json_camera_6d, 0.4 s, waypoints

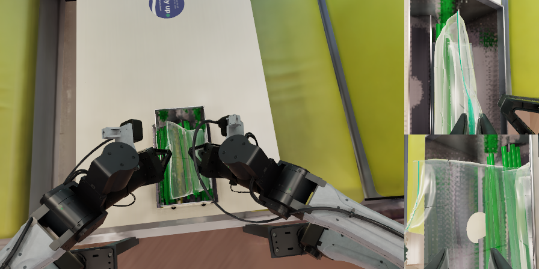R -10 41 654, -66 -22 71, 70 13 70, 28. L -83 45 631, 52 -32 79, 76 -25 -60, 8. Camera 826, 5 -28 -96
{"right": {"position": [-0.010, 0.041, 0.654], "rotation": [0.251, -0.966, -0.069, 0.704, 0.133, 0.698], "gripper": 0.028}, "left": {"position": [-0.083, 0.045, 0.631], "rotation": [-0.391, -0.913, -0.117, 0.762, -0.250, -0.598], "gripper": 0.008}}

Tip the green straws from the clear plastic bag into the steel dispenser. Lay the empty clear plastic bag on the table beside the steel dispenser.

{"right": {"position": [0.012, 0.046, 0.633], "rotation": [0.249, -0.966, -0.064, 0.702, 0.134, 0.699], "gripper": 0.028}, "left": {"position": [-0.088, 0.045, 0.628], "rotation": [-0.391, -0.913, -0.117, 0.761, -0.249, -0.598], "gripper": 0.000}}
